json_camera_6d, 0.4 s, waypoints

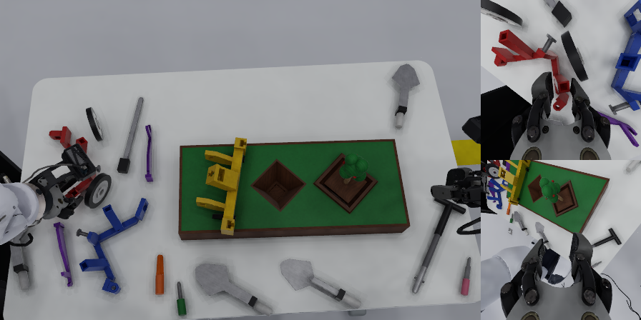R 351 49 826, -57 2 82, 80 -20 56, 45. L -353 70 1019, 24 -7 97, 59 80 -9, 30. Camera 1019, 0 -39 -92
{"right": {"position": [0.351, 0.049, 0.826], "rotation": [-0.175, -0.980, -0.097, 0.804, -0.199, 0.560], "gripper": 0.045}, "left": {"position": [-0.353, 0.070, 1.019], "rotation": [0.769, -0.595, -0.234, 0.593, 0.800, -0.087], "gripper": 0.030}}

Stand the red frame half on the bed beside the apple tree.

{"right": {"position": [0.351, 0.049, 0.826], "rotation": [-0.175, -0.980, -0.097, 0.804, -0.199, 0.560], "gripper": 0.045}, "left": {"position": [-0.353, 0.070, 1.020], "rotation": [0.769, -0.595, -0.235, 0.593, 0.801, -0.087], "gripper": 0.026}}
